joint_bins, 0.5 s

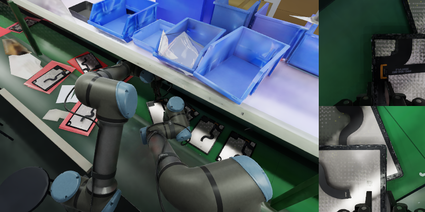R joints -38 -129 -88 -40 92 90, 558 199 28, 13 18 -97, -60 -77 -23, 22. L joints -71 -130 -78 -71 86 56, 691 376 29, -12 -14 -98, -60 -78 18, 19. Camera 51 -115 975, 50 37 -78, 59 -80 0

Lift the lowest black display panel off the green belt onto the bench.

135 138 110 136 124 140 62 128 140 108 138 129 132 56
